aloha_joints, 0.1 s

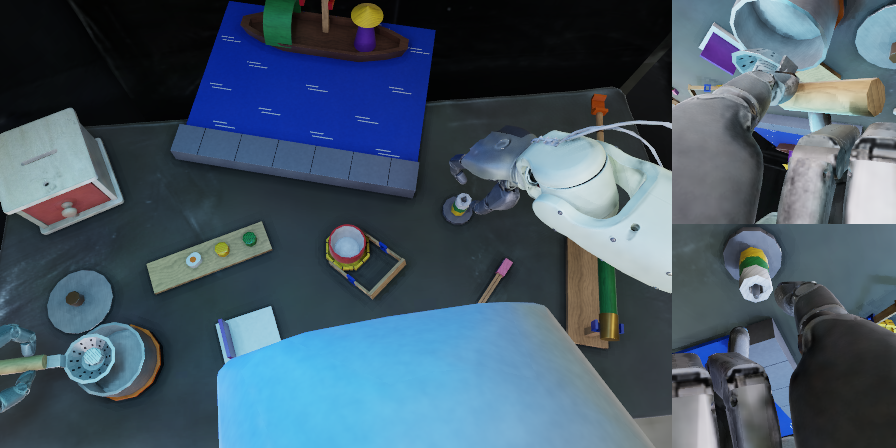R joints 66 -57 12 96 -115 25 -8, 477 -212 87, 0 0 -100, -98 -19 0, 34, tips -44 -74 199, -40 -115 198, -20 -77 98, -1 -80 91, 17 -86 81. L joints -62 -50 147 112 -117 15 28, 267 436 151, 12 -35 -93, 98 17 7, 16, tips -43 86 193, -42 110 193, -20 75 101, 0 78 94, 18 84 83. Camera 173 44 791, 36 -4 -93, -11 -99 0
[-1.090, -0.872, 2.560, 1.950, -2.034, 0.255, 0.492, 0.16, -0.043, 0.086, 0.193, -0.042, 0.110, 0.193, -0.020, 0.075, 0.101, 0.000, 0.078, 0.094, 0.018, 0.084, 0.083, 1.144, -0.999, 0.218, 1.673, -2.014, 0.435, -0.141, 0.36, -0.044, -0.074, 0.199, -0.040, -0.115, 0.198, -0.020, -0.077, 0.098, -0.001, -0.080, 0.091, 0.017, -0.086, 0.081]

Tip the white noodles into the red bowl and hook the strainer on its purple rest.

[-1.075, -0.862, 2.565, 1.956, -2.043, 0.273, 0.500, 0.00, -0.043, 0.086, 0.193, -0.042, 0.110, 0.193, -0.020, 0.075, 0.101, 0.000, 0.078, 0.094, 0.018, 0.084, 0.083, 1.144, -0.999, 0.218, 1.673, -2.014, 0.435, -0.141, 0.38, -0.044, -0.074, 0.199, -0.040, -0.115, 0.198, -0.020, -0.077, 0.098, -0.001, -0.080, 0.091, 0.017, -0.086, 0.081]
